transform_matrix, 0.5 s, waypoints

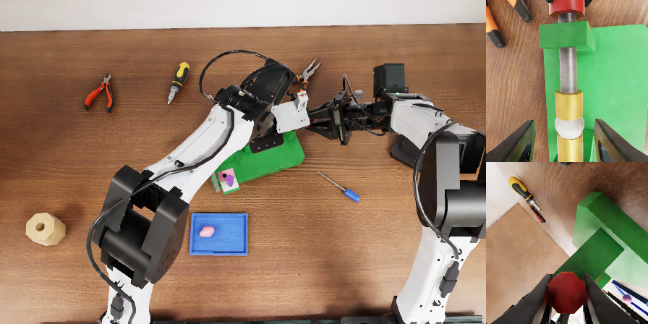R 443 -112 82, 17 89 -43, -68 -21 -70, 22. L 414 -19 101, 32 -19 -93, -93 -27 -26, 42. Camera 39 34 883, 36 0 -93, -2 -100 -1
right matrix: 0.714 -0.678 0.173 0.443 -0.414 -0.210 0.886 -0.112 -0.564 -0.704 -0.431 0.082; gripper: 0.022
left matrix: 0.204 -0.926 0.318 0.414 -0.943 -0.273 -0.190 -0.019 0.263 -0.261 -0.929 0.101; gripper: 0.042

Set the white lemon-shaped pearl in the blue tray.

right matrix: 0.714 -0.679 0.173 0.443 -0.414 -0.209 0.886 -0.112 -0.565 -0.704 -0.430 0.082; gripper: 0.008
left matrix: 0.211 -0.926 0.312 0.414 -0.944 -0.276 -0.182 -0.018 0.254 -0.256 -0.933 0.085
